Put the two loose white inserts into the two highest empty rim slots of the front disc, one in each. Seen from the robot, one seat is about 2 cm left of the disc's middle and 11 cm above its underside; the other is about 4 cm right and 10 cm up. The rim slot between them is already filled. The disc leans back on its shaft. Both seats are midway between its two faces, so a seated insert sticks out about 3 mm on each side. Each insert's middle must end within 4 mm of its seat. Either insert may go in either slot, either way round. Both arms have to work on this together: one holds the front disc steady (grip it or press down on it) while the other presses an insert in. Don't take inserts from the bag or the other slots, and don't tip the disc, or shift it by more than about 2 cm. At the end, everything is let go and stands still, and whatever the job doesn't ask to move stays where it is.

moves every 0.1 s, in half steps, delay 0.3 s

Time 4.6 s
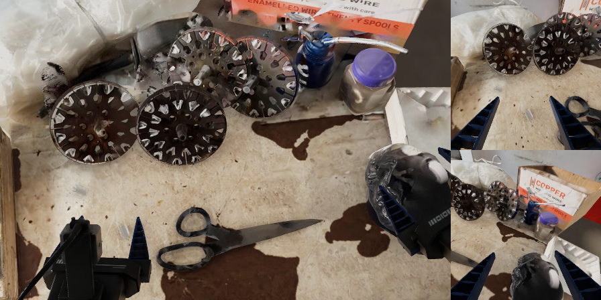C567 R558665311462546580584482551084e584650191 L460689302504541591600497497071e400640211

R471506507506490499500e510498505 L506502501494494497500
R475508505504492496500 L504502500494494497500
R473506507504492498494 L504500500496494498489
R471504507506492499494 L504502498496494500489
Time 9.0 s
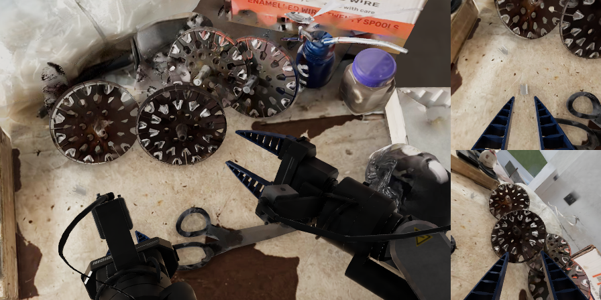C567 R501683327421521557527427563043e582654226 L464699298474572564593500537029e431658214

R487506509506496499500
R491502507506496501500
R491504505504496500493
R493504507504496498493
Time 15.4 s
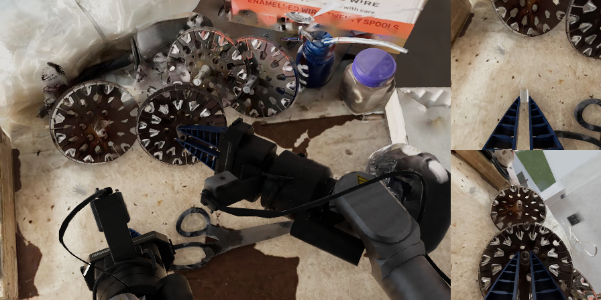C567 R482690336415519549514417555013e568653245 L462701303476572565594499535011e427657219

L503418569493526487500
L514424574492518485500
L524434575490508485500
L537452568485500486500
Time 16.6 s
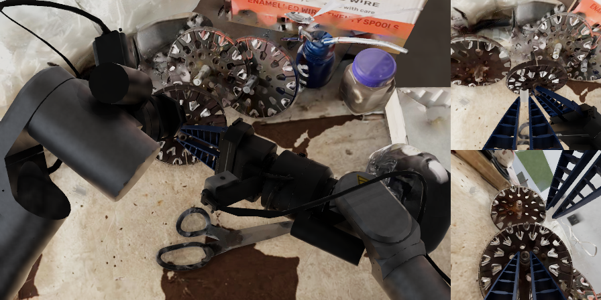C567 R483690336415519549514417555013e568653245 L476674334507588546596481522011e432639259

L507500511498498498500e484476516
L499506514498498500500
L501506512
L501506510496500498500
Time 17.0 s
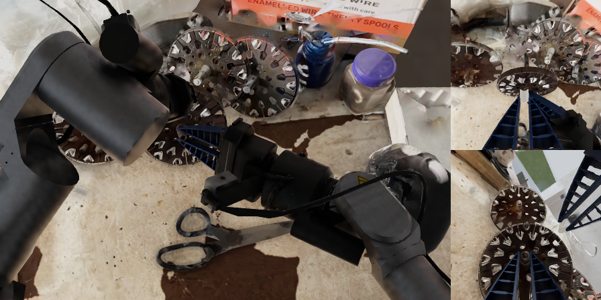C567 R483690336415519549514417555013e568653245 L479673338509590543594479525011e434635264

L505506509
L503504508498498498500e493482511
L505504509e491480511
L497504510
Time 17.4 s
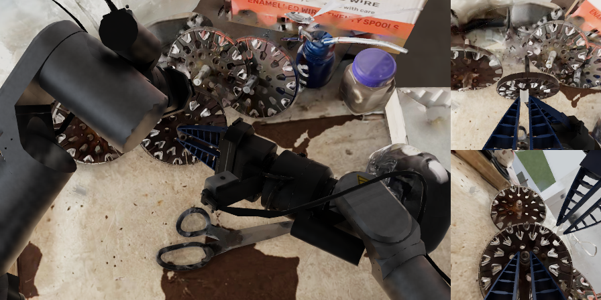C567 R483690336415519549514417555013e568653245 L479674340509591541594478526011e433633265

L500502504
hold
hold
hold
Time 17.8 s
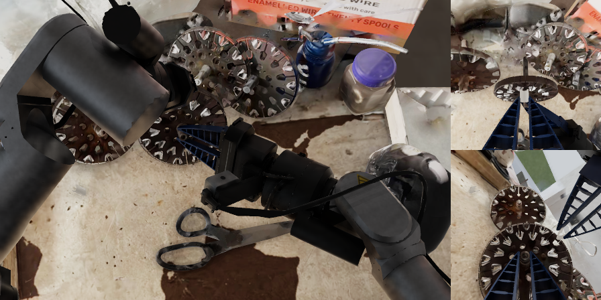C567 R483690337415519549514417555013e568653245 L479675341510591541594478527011e433631267

L501504506498504504500
L500506514497506508500
L505502511500504504500
L503502506
L501506506
L501506506e495490506
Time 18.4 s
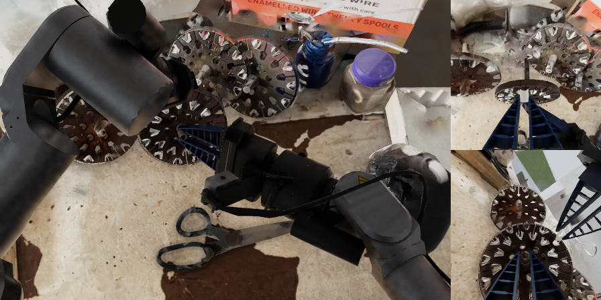C567 R483690337415519549514417555013e568653245 L479675343508591540595481525011e434629268

L501506506e495488506
L497506508492502499500
L499508506484504496500
L501504508483504494500
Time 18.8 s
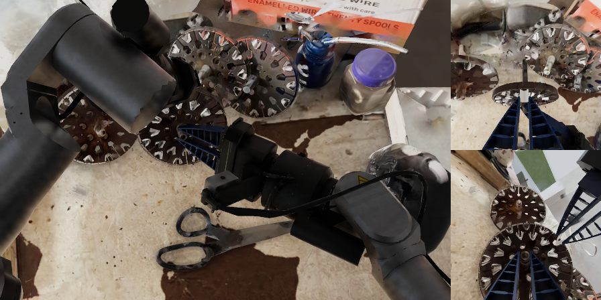C567 R483690337415519549514417555013e568653245 L480676344508591540595481524011e434627269

L501504508483502494500
L501500506490500497500
L502498502
hold
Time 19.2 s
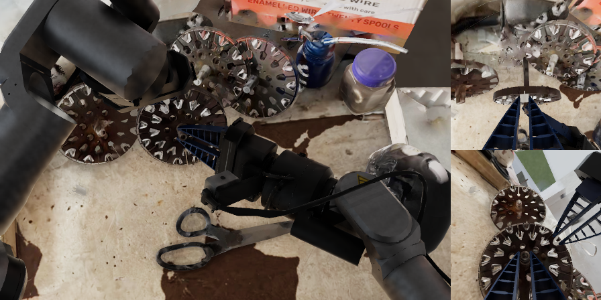C567 R483690337415519549514417555013e568653245 L479678346512595528595481524011e437623272

hold
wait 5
L500502500500500500514
L500502500500500500509
hold
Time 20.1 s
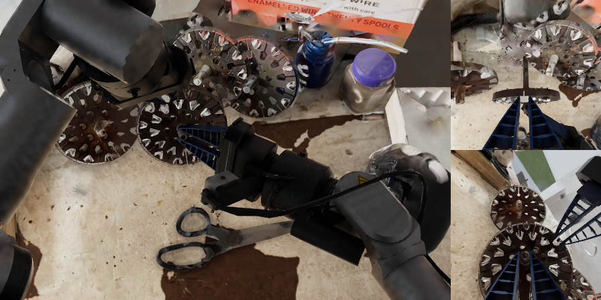C567 R483690337415519549514417555013e568653245 L479678346513595527595481524011e438622273

hold
hold
hold
hold
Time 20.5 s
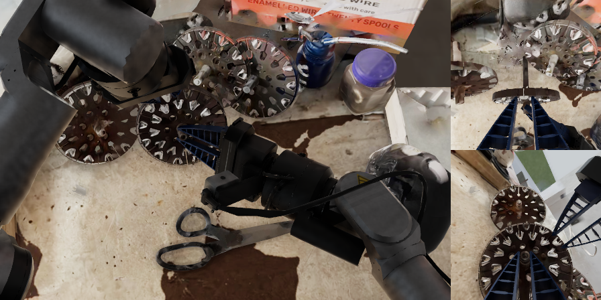C567 R483690337415519549514417555013e568653245 L479678346513595527595481524021e438622273

L501494488
L502486478
L500494484500500500495
L501504492500500500495
L500510496500500500491
L502510500502500502492
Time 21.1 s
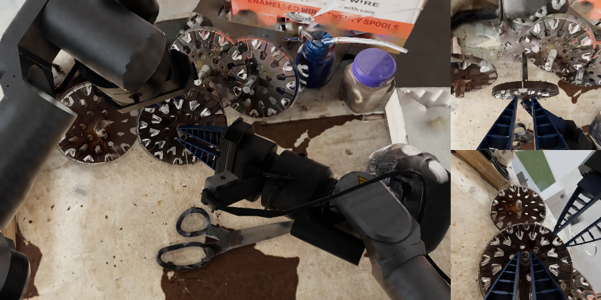C567 R483690337415519549514417555013e568653245 L480677343513595527595481524019e437623272

L502508504500500502494
L501506506500500500495e495488506
L499504508500500500495e493488505
L491504509
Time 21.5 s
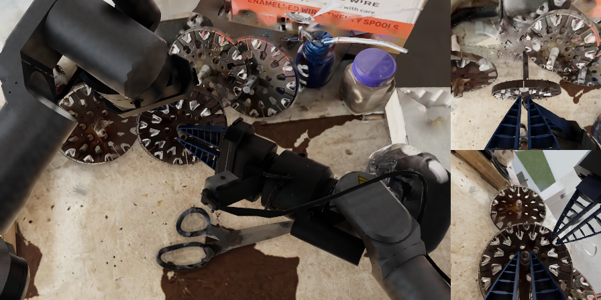C567 R483690337415519549514417555013e568653245 L480679342512596527595481524005e436624272

L497500508
L500498502
L501484488502500500514
L500470478502500500514
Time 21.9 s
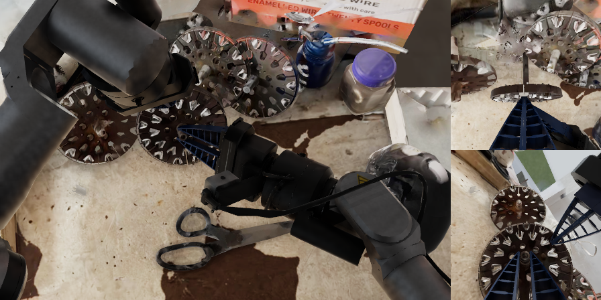C567 R483690337415519549514417555013e568653245 L480680344512596527595481524000e436623272

L498480486500500500511
L496492498
hold
hold
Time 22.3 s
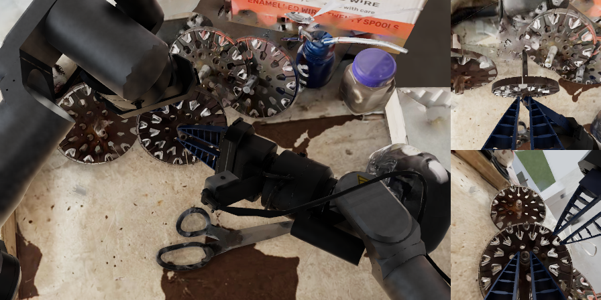C567 R483690337415519549514417555013e568653245 L481676341512595527595481523014e435623272

hold
hold
hold
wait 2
R500500500500500500517
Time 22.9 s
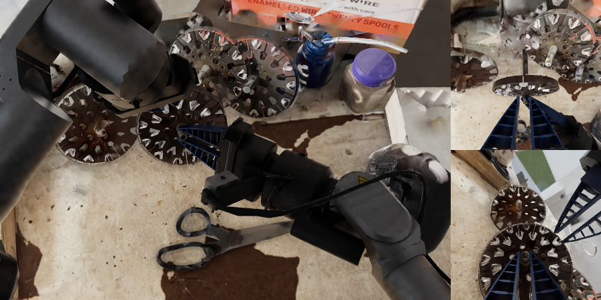C567 R483690337415519549514417555013e568653245 L480676341512595527595481524014e434623272

R500500500500500500517
R500504498500500500511
R503514494
R503512494
R503512494
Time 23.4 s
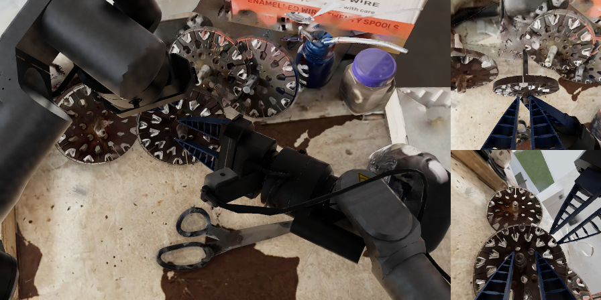C567 R482688337415517550515417554029e568653245 L480676341512595527595481524014e434623272

R502512496
R511510489 L498498496504504502500
R520506482 L497494490508508503500
R526508479 L494496485510508505500
R526508479 L492496485510508505500
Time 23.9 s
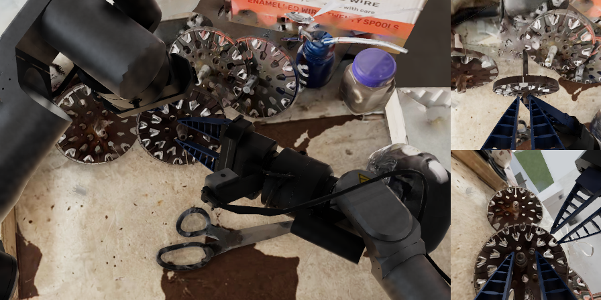C567 R484688337415517550515417554030e570653244 L480675341512595529596481522014e433623271

R527508477 L495496487510510505500
R520510480 L495498489508508505500e474494495
R516510478494504501500 L489498487510508505500e467492490
R515508473489506505500 L484494484513512507500
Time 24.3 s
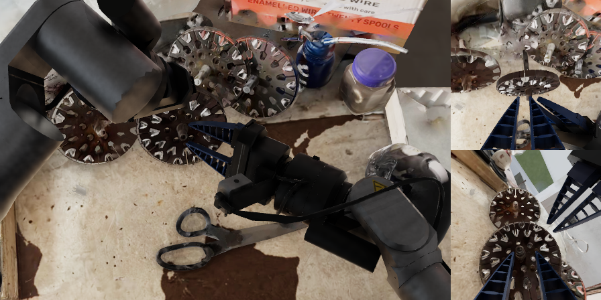C567 R488687334415517550515417554030e574653240 L479674338511593534597483514014e428624269

R516510467487506507500 L482496482515514508500
R513510473489506505500 L488498485512512505500
R509510473487508505500 L483502486510510505500
R507508471485508506500 L479502488512512505500
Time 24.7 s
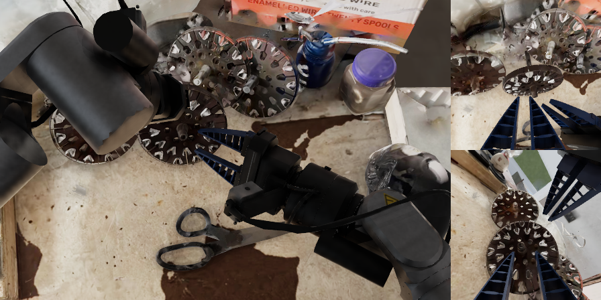C567 R491686330416516552521421557030e578654236 L476672336510591541599486506014e422624267

R506508466485508508500 L473504485513514507500
R505510470487508507500 L479504488511512507500
R503510470487506507500 L479506488512510505505
R505508472487506507500 L477506488512510505505
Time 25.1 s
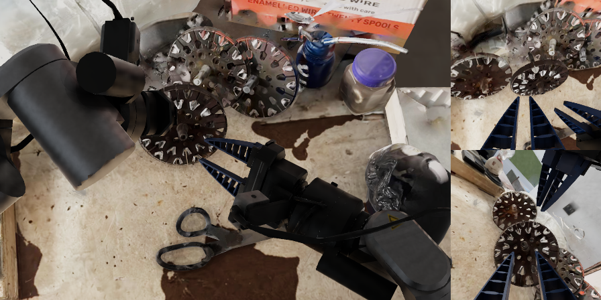C567 R493685325419515557530428563030e581654230 L471672333510587549600491496014e415626261

R505508470487508507500 L473508485512512505500
R505508470487508507500 L475506487512512505500
R503510476489504505500 L481506490508506505500
R502510478489504505500 L483504490508508505500
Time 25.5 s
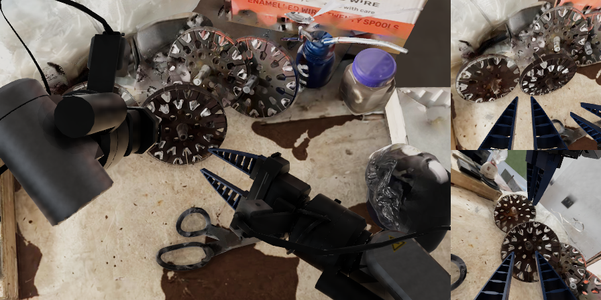C567 R494684322421515560537435566030e583654226 L467672332511583554599495488019e409626257

R505508474487506507500 L479504490510512505500e467488472
R503508470487508507500 L473506487512510505500
R505508470487508507500 L473506487512510505500
R503508476489504505500 L483508488508508505500
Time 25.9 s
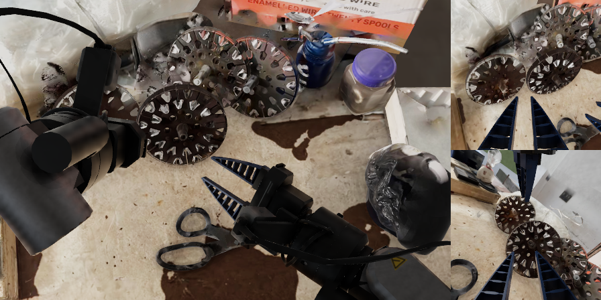C567 R494683318423515562545443569030e586654222 L462673330512579560598500481019e403625250

R504508478489504505500 L481506490508508505500
R505506474487506507500 L481504488510512505500
R503508470487508507500 L473506485512510505500
R503508470487508507500 L473504487512510505500
